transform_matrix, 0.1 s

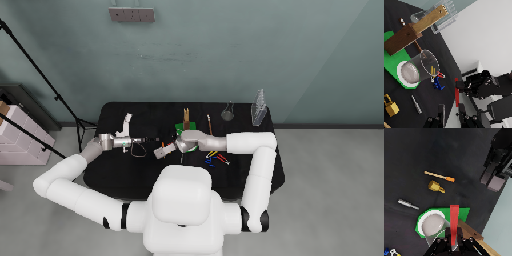R 423 67 189, 44 26 -86, 75 43 50, 9. L 430 170 200, 21 -95 -22, -43 -30 85, 23. Camera -128 -15 1243, 52 0 -85, 2 -100 2
right matrix: -0.504 0.746 0.435 0.423 0.863 0.435 0.256 0.067 0.002 0.505 -0.863 0.189; gripper: 0.009
left matrix: 0.877 -0.430 0.213 0.430 0.085 -0.298 -0.951 0.170 0.473 0.852 -0.224 0.200; gripper: 0.023

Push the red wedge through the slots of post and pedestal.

right matrix: -0.504 0.746 0.434 0.423 0.864 0.435 0.256 0.067 0.002 0.504 -0.864 0.189; gripper: 0.000
left matrix: 0.887 -0.432 0.164 0.420 0.038 -0.284 -0.958 0.172 0.461 0.856 -0.236 0.199; gripper: 0.022
